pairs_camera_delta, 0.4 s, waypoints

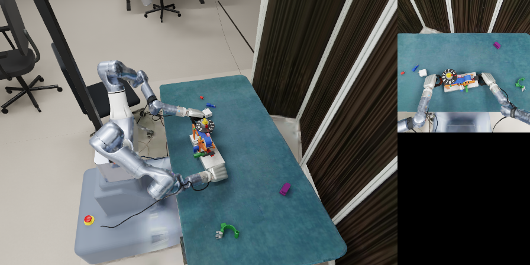R 78 202 1325, -30 -23 93, 93 -27 23, 0, tips -16 102 94, -38 109 128, -34 77 77, -48 82 64, -65 80 58. L 13 -21 1478, 27 95 17, 92 -31 26, 0, tips -7 105 101, 12 107 141, 13 82 71, 32 78 72, 49 80 66. Camera 1142, -1 -67 -75

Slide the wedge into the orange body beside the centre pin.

R: position x=-5 y=-5 z=+5 rotation rx=+0.4 ry=-0.6 rz=-0.2 grip=-1 thumb thumb_x=+0 thumb_y=+0 thumb_z=+0 index index_x=+0 index_y=+0 index_z=+0 middle middle_x=+0 middle_y=+0 middle_z=+0 | L: position x=-1 y=+4 z=+6 rotation rx=-0.1 ry=+0.5 rz=+0.3 thumb thumb_x=+0 thumb_y=+0 thumb_z=+0 index index_x=+0 index_y=+0 index_z=+0
